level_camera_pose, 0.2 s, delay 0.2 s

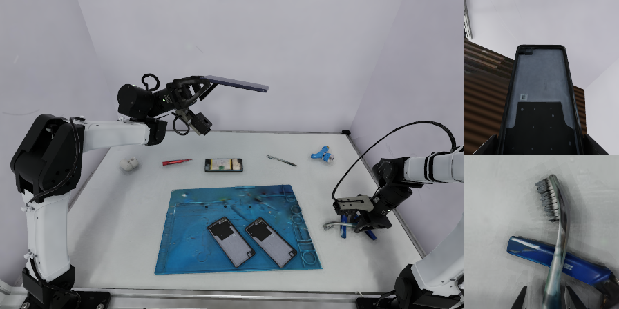R 395 635 399, -31 95 -2, 1 3 100, 32. L -50 229 534, 90 -42 -10, 24 29 93, 73. Camera 656, 1 65 76, 100 -1 0
R599659350469595498501503600032 L488557383590458490524529593073

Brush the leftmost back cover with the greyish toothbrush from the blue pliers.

R599659351469595498501502600031 L488557383590458490524529593062
